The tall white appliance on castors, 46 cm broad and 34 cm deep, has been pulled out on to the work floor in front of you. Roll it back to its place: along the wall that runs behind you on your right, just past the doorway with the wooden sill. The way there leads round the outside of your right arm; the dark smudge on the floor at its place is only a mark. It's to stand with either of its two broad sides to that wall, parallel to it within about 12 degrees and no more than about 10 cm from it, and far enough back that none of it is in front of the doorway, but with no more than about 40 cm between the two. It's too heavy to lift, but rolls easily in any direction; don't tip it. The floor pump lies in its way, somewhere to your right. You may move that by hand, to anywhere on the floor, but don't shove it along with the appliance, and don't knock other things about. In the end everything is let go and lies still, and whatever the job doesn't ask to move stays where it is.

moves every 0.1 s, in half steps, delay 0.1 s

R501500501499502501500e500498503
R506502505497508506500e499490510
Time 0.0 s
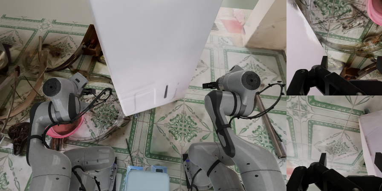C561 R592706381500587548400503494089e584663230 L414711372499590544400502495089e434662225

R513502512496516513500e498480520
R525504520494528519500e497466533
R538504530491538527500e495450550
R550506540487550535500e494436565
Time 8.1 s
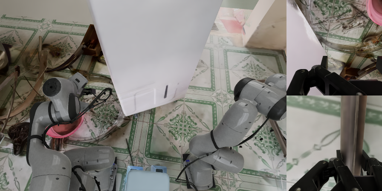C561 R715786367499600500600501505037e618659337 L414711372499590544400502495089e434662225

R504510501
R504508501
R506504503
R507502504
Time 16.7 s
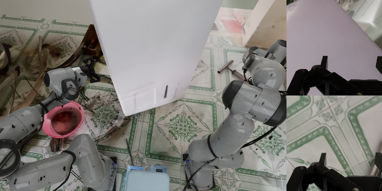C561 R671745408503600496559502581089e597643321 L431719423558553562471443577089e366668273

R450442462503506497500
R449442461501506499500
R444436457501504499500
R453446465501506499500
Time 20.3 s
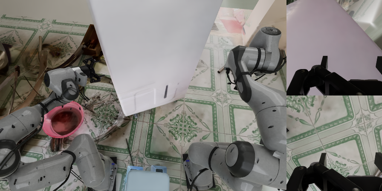C561 R625703381508600495549500587089e588639269 L431719423558553562470443577089e366668273

R503496503
hold
hold
hold
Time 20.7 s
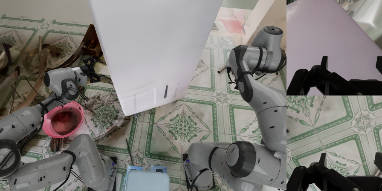C561 R626703382508600495549500587089e588639269 L431719423558553562470443577089e366668273

hold
R477490490500496503500
R452480475502492507500
R429470462505488510500
R435472465506490508500
R426470459507490510500 L512500505
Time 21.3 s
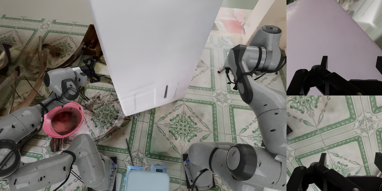C561 R620699379506600495546502589089e588640266 L431719423558553562470443577089e366668273

R420474454508488512500 L523500510
R409476449506488514500 L535500516
R425486458506490511500 L532500516
R423486457508490512500 L535502521
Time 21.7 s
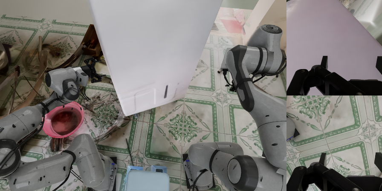C561 R611693373502600496541502591089e588642259 L434719423559552561470443577089e367667275

R419484455508488512500 L535502524
R410482450508488512500 L538504527
R425486458507490510500 L529504524
R423486457507490510500 L531504531500502503500
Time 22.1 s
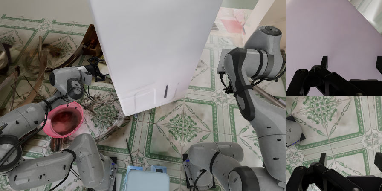C561 R602690368499600498537502593089e589645254 L438719424559552562470443577089e367666278

R419486455506490511500 L540504539500506503500
R410482450506488514500 L553504549500510500500
R425488461506492511500 L553502546500510500500
R423488459506490511500 L570502554500514500500
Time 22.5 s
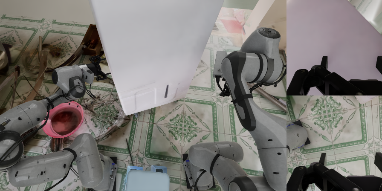C561 R591685362494600500531502595089e589648248 L441719428560553561472443577089e368665284

R420490457505490510500 L583502560500518500500
R409488451503488511500 L593502567501520501500
R425494461505490510500 L582502556501518501500
R423496462505488507500 L589500554500520503500
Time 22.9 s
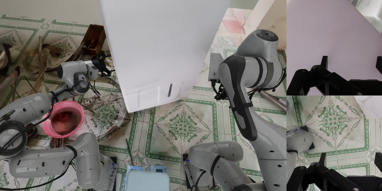C561 R583682357491600500525502597089e590651244 L449719434563552558475443579089e368665292

R418498460505486507500 L593502553500520503500
R408500456503482508500 L597502557500522503500
R422504464502486507500 L581502548502520504500
R422508461503484506500 L588502546502522504500
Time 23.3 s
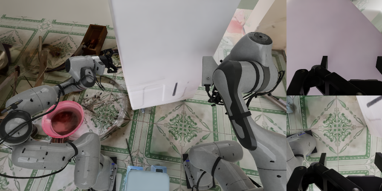C561 R571679351489599501516501599089e592654241 L461719441567551553480443580089e370666305

R418510460502482504500 L594504543500524506500
R406512454502478504500 L601504547500526506500
R422514464502482504500 L587504539500522506500
R421514462502480504500 L595504536502524504500
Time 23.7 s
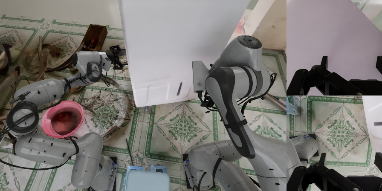C561 R562678346488599500507501600089e593655239 L470719445570552549485444581089e373667314

R418516460502480504500 L602504531502524504500
R409516454500476503500 L609504532502526504500
R426518462500480503500 L595504527502524504500
R425518461500480503500 L601504523500526503500
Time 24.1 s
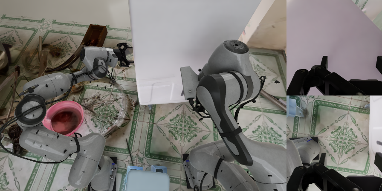C561 R549678340488599499494500600089e595656239 L482719450573552544491444582089e378668324

R422520458500478503500 L607502520501526501500
R414520451500476503500 L614502521501526501500
R430520460500480503500 L598502517503524500500
R430520458501480501500 L605502513503524500500
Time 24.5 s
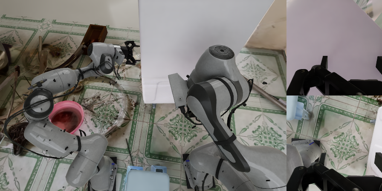C561 R540679334489599497485501599089e597656239 L492719453575553539496444583089e383669331

R427522455501478501500 L611502509503524500500
R417522448501476501500 L618504508504524501500
R432520459501480501500 L601504506504522501500
R430520460503480500500 L608502501503522503500
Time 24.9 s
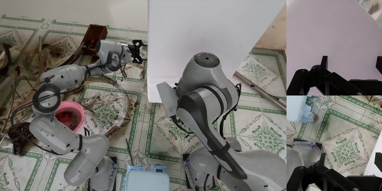C561 R531680327491599496474501596089e598657239 L504719454578553535501444583089e389671338

R426520459503478500500 L612502500503522503500
R415520454503476500500 L617502499503522503500
R426516468501480501500 L599502499503518503500
R422514469501480501500 L606502494503518503500
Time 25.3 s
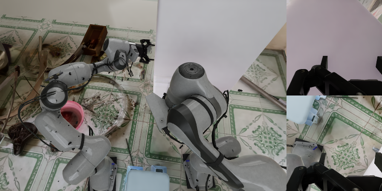C561 R522683318494600496462501593089e599657239 L518719454580552530506444583089e396673344

R416514467501478501500 L609502491503518503500
R406516460501474501500 L616502489503518503500
R419516469501478501500 L597502492503516503500
R443512485500486503500 L604502487503516503500
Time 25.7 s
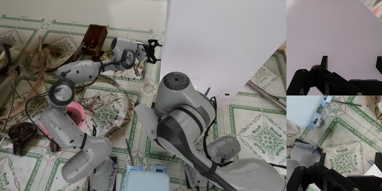C561 R514684312496600497454501589089e599656240 L528719452581552527509444582089e402674348

R462508500499492504500 L608502485503514503500
R472506507497496506500 L616502487503514503500
R473506508497498506500 L599502490503512503500
R476508508497498506500 L606502486503514503500
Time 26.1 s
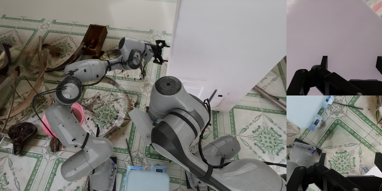C561 R511684311497600497451501587089e599655241 L542719450582552523513443581089e410675352

R476508508497498506500 L608502483501514501500
R482508508 L615502481502514504500
R488508508 L594502486502512504500
R495506506 L600502483502512504500e565536530
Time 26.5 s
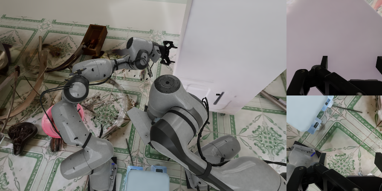C561 R508685311494600495450501587089e598654242 L553720448583552520516444581089e417677355

R499504504 L604500481503512503500e568540530
L559484495503510503500
L513466507501508501500
L470450518500506503500
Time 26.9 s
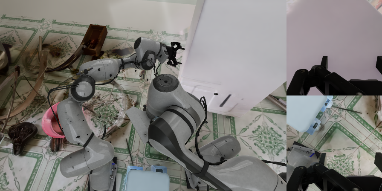C561 R508685312494600495450501587089e597654242 L563719444584552516519444581089e421679357

L459456524
L440452524500500506500
L436452517499500504500
L430444511497498506500e455488483
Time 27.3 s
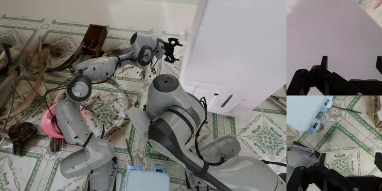C561 R508685312494600496450501587089e597654242 L556712447584551516518445581089e418679356

L446456505497500506500e465490487
L442458501496498507500
L439458498495496509500
R503504500 L432454497492494509500
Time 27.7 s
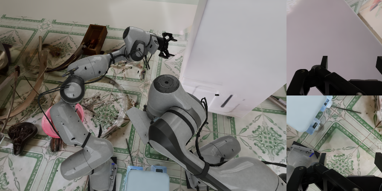C561 R508685312494600496450500587089e597654241 L547704449585551516516447583089e412677354

L445464495493496510500
L440462494493496510500
L437458494492496512500
L429450495491494510500
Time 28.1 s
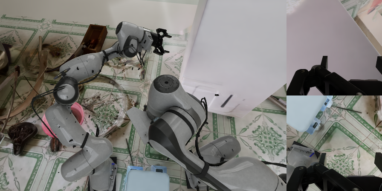C561 R508685312494600496450501587089e597654241 L537697450584552517514450586089e406674350

L443462494493496510500
L440460497492494509500
L439458496491494510500
L430450496489494509500
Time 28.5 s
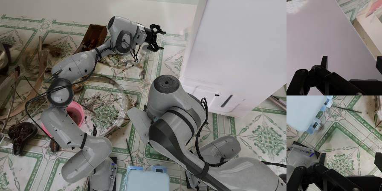C561 R508685311494600496450501587089e597654241 L528691451583554517512454588089e402672347

L446460497492496509500e486482479
L441456500492494509500e488482478
L439452501490494507500
L429446503489494509500
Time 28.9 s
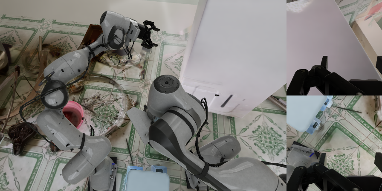C561 R508685311494600496450501587089e597654241 L518684450582555517509458590089e398669342

L445458504492496509500
L442454504490494507500
L441450503490494507500
L431444502488494508500
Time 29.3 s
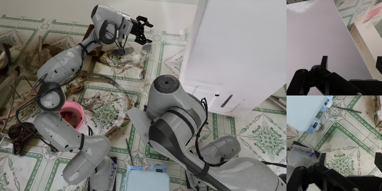C561 R508685311494600496450501587089e597654241 L509677451581556517507462592089e396668340

L445454501490494507500
L442452501490494507500
L441448500490494507500
L435444500489494509500
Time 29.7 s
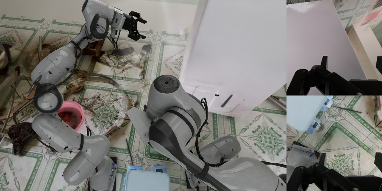C561 R508685311494600496450501587089e597654241 L500671452580557517504466594089e394666338

L445452501490494507500
L450456501490496507500
L460462499492496506500
L464466497492496506500
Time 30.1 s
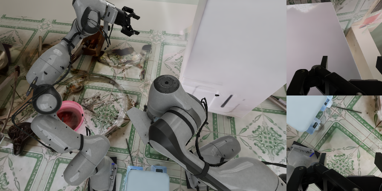C561 R508685311494600496450501587089e597654241 L492665452579559517502470595089e394665336

L469470498495496506500
L473472497495498506500
L477476495495498506500
L480478495495498506500
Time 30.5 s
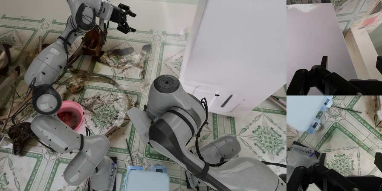C561 R508685312494600496450501587089e597654241 L487661453579559517500472596089e395664336

L481480497495498506500
L484480496495498506500
L484480496496498507500
L489484498496500507500
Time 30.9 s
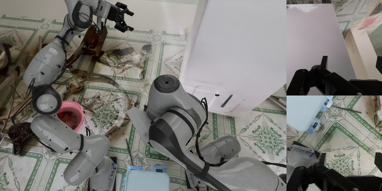C561 R508685312494600496450501587089e597654241 L484659453578560517499473596089e395664336

L494488497497500506500
L499490499497500506500
L501494499
L503494497
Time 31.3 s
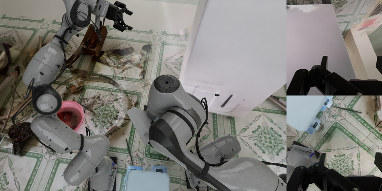C561 R508685312494600496450501587089e597654241 L483658452578560517499474596089e395663335

L501494499
L501494501
L500496503
hold
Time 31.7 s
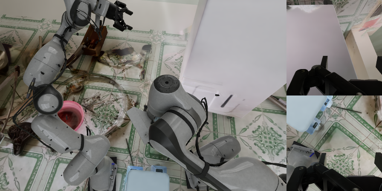C561 R508685312494600496450501587089e597654241 L483657452577561516500474597089e396663336

hold
hold
hold
hold
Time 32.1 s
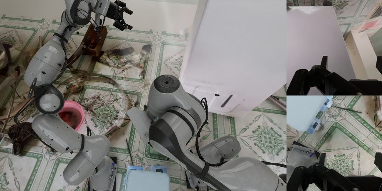C561 R508685312494600496450501587089e597654241 L483657452576562517500475597089e398662336

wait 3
R500498503e500496506
R501494514497500500500e505486521
R504492534493502502500e510470542
R505490559489504500500e514452573
R508496589483508498500e513436607
